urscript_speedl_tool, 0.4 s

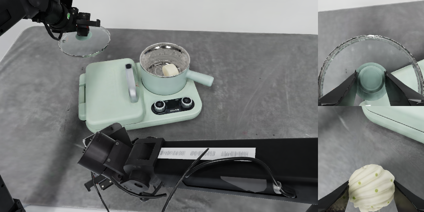R -101 528 227, -31 83 47, 82 -1 57, 50. L -227 396 574, 11 75 65, 99 0 -17, 30. Camera 616, 0 80 60, 100 0 0

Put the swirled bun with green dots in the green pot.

speedl(in_tool([0.077, 0.063, -0.026, 0.00, -0.01, 0.02]), a=5) # right
rq_move(139) # right
speedl(in_tool([0.000, 0.000, 0.000, 0.00, 0.00, 0.00]), a=5) # left
rq_move(211) # left
